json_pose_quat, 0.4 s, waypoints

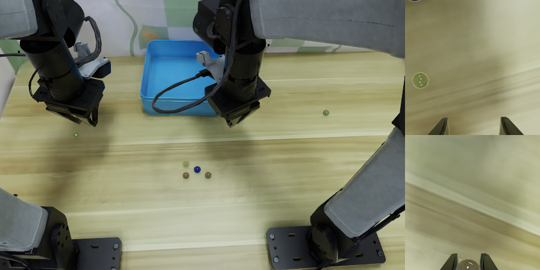R 236 -86 82, -2 -1 -100, 43 -90 0, 13. L 251 206 81, -1 0 -100, -29 -96 1, 29. Camera -87 6 548, 53 -5 -85, -6 -100 2
{"right": {"position": [0.236, -0.086, 0.082], "rotation": [0.003, 0.975, 0.221, -0.009], "gripper": 0.013}, "left": {"position": [0.251, 0.206, 0.081], "rotation": [0.003, 0.989, -0.148, -0.004], "gripper": 0.029}}

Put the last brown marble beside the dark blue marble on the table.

{"right": {"position": [0.195, -0.016, 0.078], "rotation": [0.002, 0.968, 0.250, -0.008], "gripper": 0.010}, "left": {"position": [0.263, 0.250, 0.059], "rotation": [-0.001, 0.991, -0.130, -0.008], "gripper": 0.030}}
